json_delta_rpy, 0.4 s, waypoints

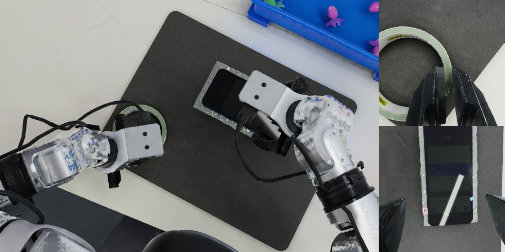R 322 1 83, 7 40 -91, 100 -2 6, 82. L 179 154 26, 29 -40 -87, -81 -59 0, 8. Camera 98 25 990, 16 8 -98, 46 -89 0

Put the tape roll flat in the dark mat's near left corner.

{"right": {"grip": 1.00}, "left": {"position": {"x": -4.0, "y": -2.3, "z": -2.9}, "rotation": {"roll": -0.5, "pitch": 0.5, "yaw": -0.2}, "grip": 0.43}}
